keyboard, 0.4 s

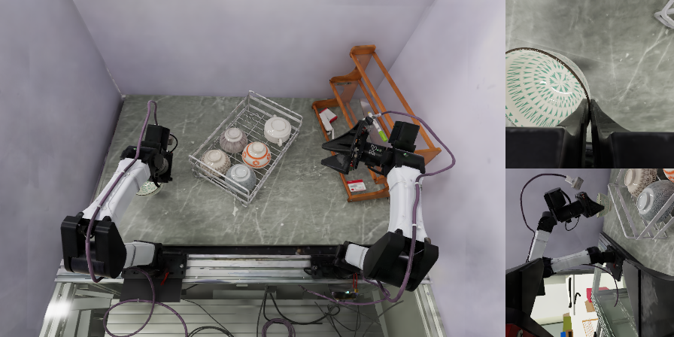R 239 641 444, -88 17 44, 24 97 10, 90. L -268 828 450, -12 90 42, 99 13 0, 4. Camera 957, 4 86 52, 100 -4 0

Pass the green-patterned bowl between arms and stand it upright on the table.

L> a1 f9 w1 j2 x4
